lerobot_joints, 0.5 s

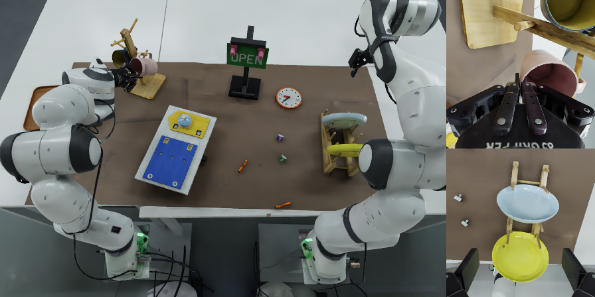R joints -2 2 -7 -84 -1 78 -10, 513 -494 370, -16 1 -99, 3 -100 -1, 88. L joints -19 5 16 -123 -80 145 -8, 671 391 173, 61 -50 -61, 69 -5 73, 5. Camera -168 -4 1145, 44 1 -90, 2 -100 0
{"right_j1.pos": -2.4, "right_j2.pos": 2.0, "right_j3.pos": -7.3, "right_j4.pos": -83.9, "right_j5.pos": -0.6, "right_j6.pos": 77.5, "right_j7.pos": -9.6, "right_grip.pos": 100, "left_j1.pos": -18.7, "left_j2.pos": 5.3, "left_j3.pos": 15.9, "left_j4.pos": -123.0, "left_j5.pos": -80.2, "left_j6.pos": 145.2, "left_j7.pos": -7.7, "left_grip.pos": 6}

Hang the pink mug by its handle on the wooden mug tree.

{"right_j1.pos": -2.4, "right_j2.pos": 2.0, "right_j3.pos": -7.3, "right_j4.pos": -83.9, "right_j5.pos": -0.6, "right_j6.pos": 77.5, "right_j7.pos": -9.6, "right_grip.pos": 100, "left_j1.pos": -17.9, "left_j2.pos": 7.1, "left_j3.pos": 16.0, "left_j4.pos": -121.3, "left_j5.pos": -79.5, "left_j6.pos": 143.3, "left_j7.pos": -7.7, "left_grip.pos": 0}
